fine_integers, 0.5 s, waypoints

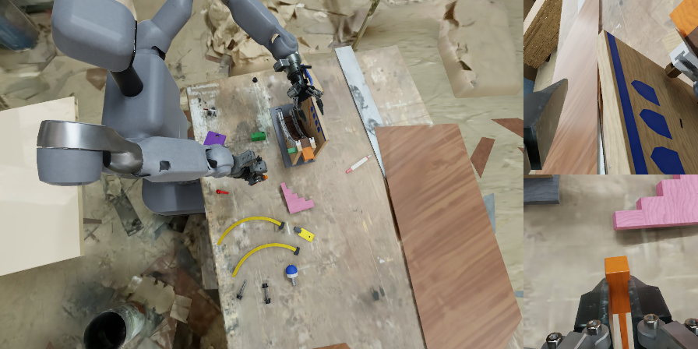R 411 -269 151, 49 0 -87, 20 -97 11, 13. L 629 -66 263, 35 -89 -30, -62 2 -78, 79. Camera 379 -507 1088, 3 26 -96, 100 -8 1
41108,-26884,15148,29673,3435,7779,1327,62873,-6598,26272,11428,-21421,17636,7934

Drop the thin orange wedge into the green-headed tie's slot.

56344,-20420,27290,26935,2207,16129,0,62922,-6558,26164,11459,-21448,17610,7970
